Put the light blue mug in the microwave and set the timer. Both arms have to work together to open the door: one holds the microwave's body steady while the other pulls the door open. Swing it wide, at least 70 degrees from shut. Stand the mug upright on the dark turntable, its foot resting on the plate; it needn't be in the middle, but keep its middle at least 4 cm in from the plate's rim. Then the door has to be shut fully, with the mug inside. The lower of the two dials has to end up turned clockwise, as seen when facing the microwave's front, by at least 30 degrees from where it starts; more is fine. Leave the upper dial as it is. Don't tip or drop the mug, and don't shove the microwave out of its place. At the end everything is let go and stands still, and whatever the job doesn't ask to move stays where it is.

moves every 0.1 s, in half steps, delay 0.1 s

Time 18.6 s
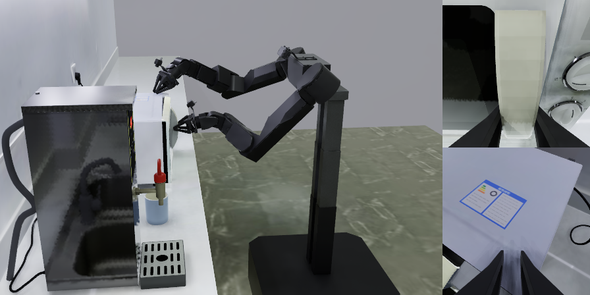C520 R426634786436562454441499581020e513635855 L449670769402520494494500600034e528669710

R503534494501500492500 L603492496504538502490e523518404
R503534494501500492500 L618492485502542502490e529514388
R503534494501500492500 L621490480502544502490
R503534494501500492500 L622492468504544500490
R503534494501500492500 L620490461502544500490
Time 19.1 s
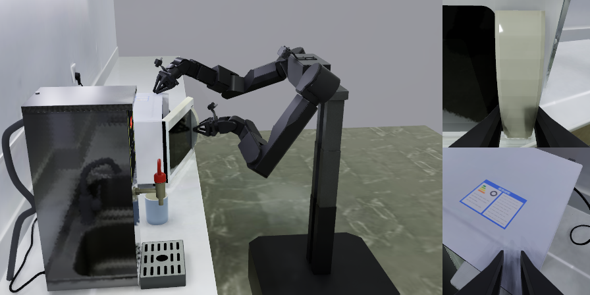C520 R426634786436562454441499581020e513635855 L473670766405519524525500597034e535673686

R503534494501500492500 L617490449502544500490
R503534492501500492500 L614490443502544500490
R503534494501500492500 L609490432502542500490
R503534492501500492500 L603490428502542500490
R503534492501500492500 L596490417500540498490
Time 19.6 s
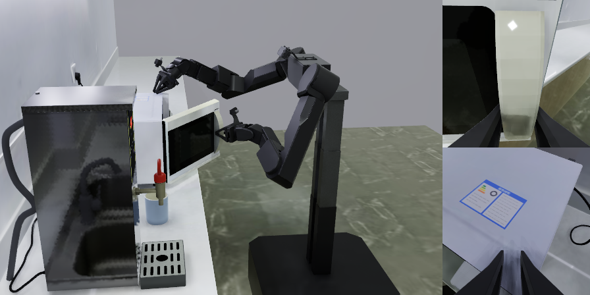C520 R426634786436562454441499581020e513635855 L499670753421517558559499581035e551666653

R503534492501500492500 L589490412500540498490
R503534492501498492500 L580490405500538500490
R503534492501498492500 L570492400498536500490
R503534494501500492500 L560494397496536500490
R503534494501500492500 L552496395496536500490
